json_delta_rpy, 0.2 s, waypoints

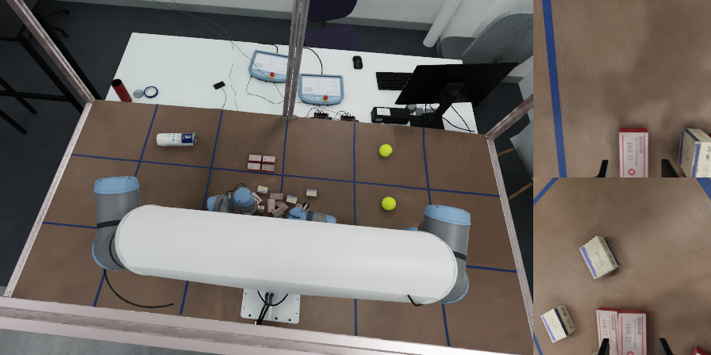R 350 -110 71, 32 -12 -94, -82 46 -34, 54. L 309 111 64, -1 -14 -99, 100 -3 -1, 56. Camera -162 29 1573, 43 3 -90, 9 -100 1

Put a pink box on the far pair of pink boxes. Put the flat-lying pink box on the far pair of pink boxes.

{"right": {"position": {"x": 0.0, "y": 0.1, "z": -0.1}, "rotation": {"roll": -0.1, "pitch": 0.0, "yaw": -0.1}, "grip": 0.62}, "left": {"position": {"x": 1.9, "y": -0.1, "z": 2.3}, "rotation": {"roll": -0.2, "pitch": -0.1, "yaw": 0.6}, "grip": 0.65}}
